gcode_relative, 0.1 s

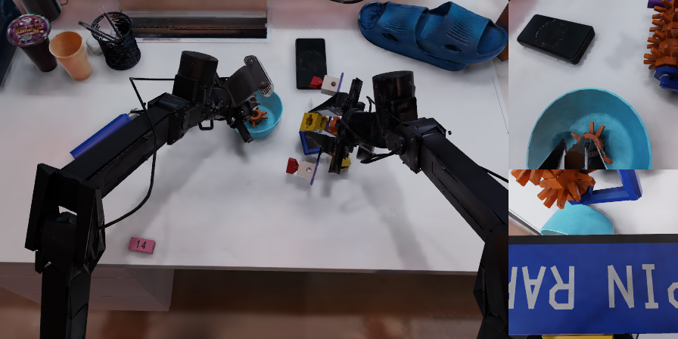R 484 -66 128, 42 71 -57, -90 24 -36, 34. L 554 47 97, 53 -57 -63, -83 -50 -25, 12. Camera 17 -3 843, 46 5 -89, 5 -100 -3

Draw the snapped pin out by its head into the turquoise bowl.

T1 G91 G1 X0.0 Y0.0 Z0.0 A0.0 B0.0 C0.0 S23.2
T2 G91 G1 X0.0 Y0.0 Z0.0 A0.0 B0.0 C0.0 S0.0
